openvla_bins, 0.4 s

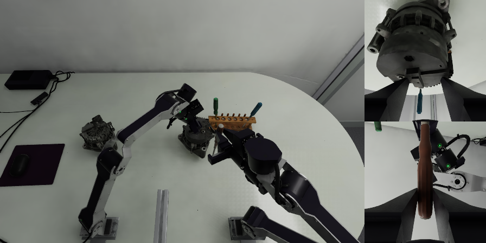R 114 31 580, -40 -52 76, -91 34 -25, 18. L 69 7 849, 51 29 81, -39 -76 53, 54. Camera 888, 0 -57 -82

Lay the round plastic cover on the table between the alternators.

128 128 128 128 128 128 0 128 114 108 128 128 128 36
